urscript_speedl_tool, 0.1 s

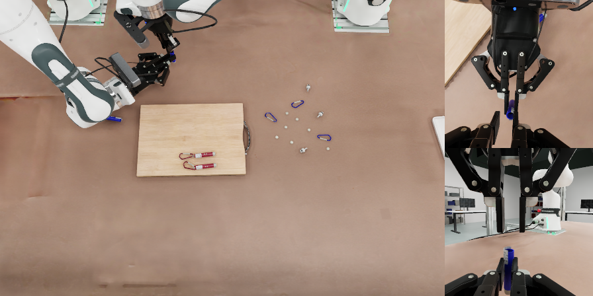R -160 943 620, 78 -1 63, 63 1 -78, 13. L -161 881 614, 3 100 2, -63 1 78, 20. Camera 1030, 0 95 32, 100 0 0

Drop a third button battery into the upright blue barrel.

speedl(in_tool([-0.001, 0.003, -0.002, 0.00, 0.00, 0.00]), a=5) # right
rq_move(255) # right
speedl(in_tool([-0.034, -0.141, 0.025, 0.01, 0.02, 0.01]), a=5) # left
rq_move(198) # left
